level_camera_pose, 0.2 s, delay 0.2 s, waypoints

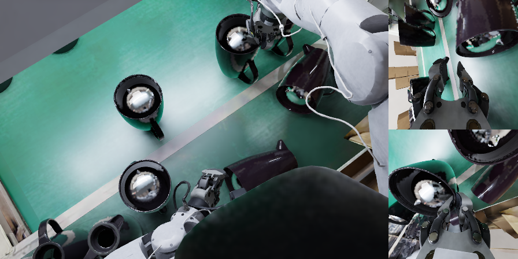R 181 840 504, -5 100 0, 99 4 -14, 3. L 63 913 147, 44 53 73, 21 73 -65, 17. Camera 1045, 0 96 29, 100 0 0
R545710376495600500599504486003 L516728287544553573521573435017

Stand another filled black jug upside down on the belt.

R544711377496600501598504480000 L516728287544553573521573435019
